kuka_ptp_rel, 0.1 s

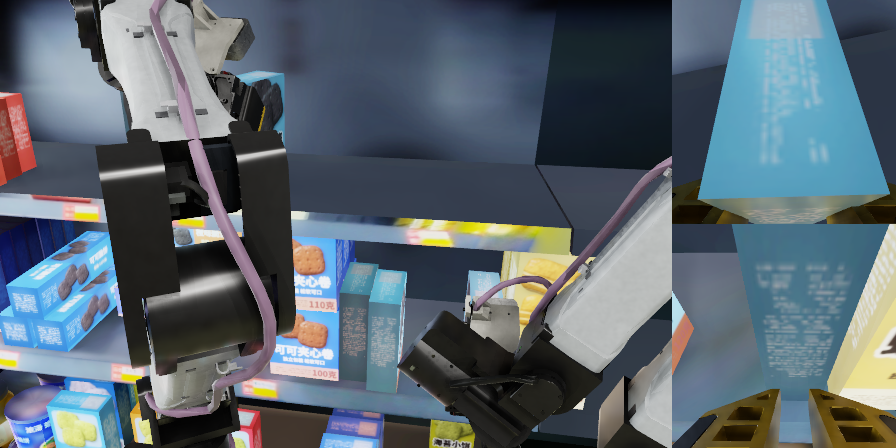R joints 74 72 8 3 61 56, 188 -82 55, 91 -2 -42, -1 -100 3, 14. L joints 32 47 69 -60 40 29, 228 229 349, 85 -22 -47, -27 -96 -3, 34. Camera -401 4 487, 91 15 -38, 16 -99 0

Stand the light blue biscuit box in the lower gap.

R: PTP_REL {A1 0.08, A2 -2.44, A3 0.40, A4 -3.12, A5 -0.83, A6 -3.52}
R: GRIP(13.6)
L: PTP_REL {A1 -1.57, A2 -1.23, A3 -2.12, A4 3.29, A5 1.22, A6 -0.22}
L: GRIP(23.3)
